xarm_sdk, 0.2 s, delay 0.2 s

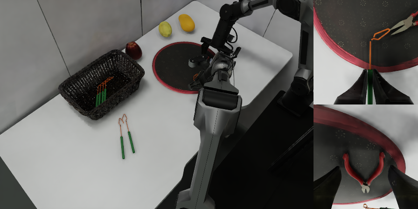R 352 -259 26, -5 34 -94, -99 -12 1, 73. L 286 -101 45, 31 -12 -94, -36 -93 0, 7. Camera -14 451 839, 38 -39 -84, -71 -71 1
right.set_servo_cartesian([352.3, -258.8, 25.9, 179.4, 20.3, -83.4])
right.set_gripper_position(626)
left.set_servo_cartesian([285.8, -100.8, 44.9, -179.9, -19.5, -21.2])
left.set_gripper_position(60)

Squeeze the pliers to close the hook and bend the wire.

right.set_servo_cartesian([352.7, -258.5, 45.1, 179.6, 20.2, -82.8])
right.set_gripper_position(596)
left.set_servo_cartesian([305.5, -65.6, 99.5, -179.8, -19.3, -23.6])
left.set_gripper_position(0)
